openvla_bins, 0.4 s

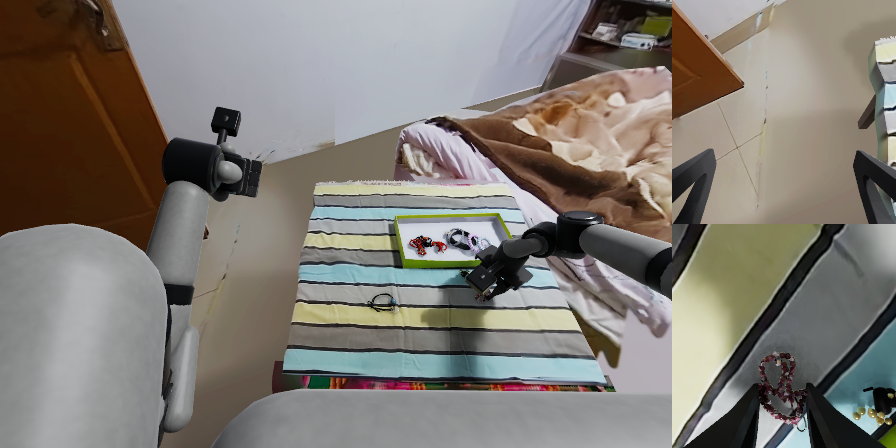R 339 152 752, -15 75 64, -57 -60 56, 29. L -215 -99 666, -12 -10 99, 98 17 14, 89. Base. Camera 659, 1 -69 -72

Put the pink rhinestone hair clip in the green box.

124 125 126 128 127 130 69 128 128 128 128 128 128 252 128 128 128
